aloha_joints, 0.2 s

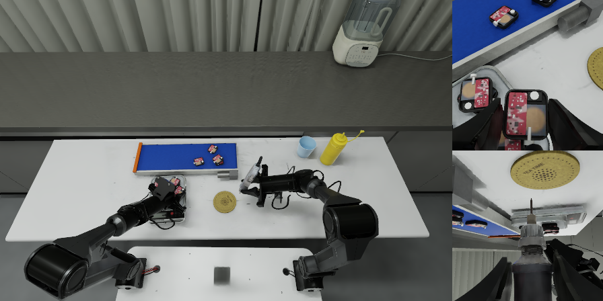R joints 6 90 -39 78 57 50, 264 -86 129, 16 84 -52, -98 18 0, 33. L joints -24 69 -18 55 -10 -45, 254 162 97, 64 -39 -67, -56 -83 -6, 36. Camera -133 -25 933, 57 1 -82, 1 -100 0
[-0.412, 1.199, -0.310, 0.964, -0.171, -0.790, 0.37, 0.101, 1.579, -0.681, 1.370, 0.991, 0.878, 0.33]

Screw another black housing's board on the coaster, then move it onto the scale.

[-0.368, 1.207, -0.284, 0.936, -0.157, -0.772, 0.25, 0.101, 1.579, -0.681, 1.370, 0.991, 0.879, 0.08]
